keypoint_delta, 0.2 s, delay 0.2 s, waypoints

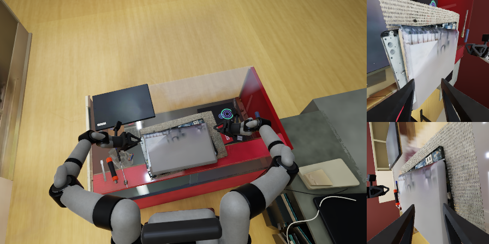R 157 1071 520, -80 54 25, 57 82 5, 41. L -260 1058 444, 77 59 24, 58 -80 14, 38. Camera 1162, -2 88 47, 100 2 0

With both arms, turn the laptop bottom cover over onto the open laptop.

R512488493499498501505505499 L501499499498503502504496503
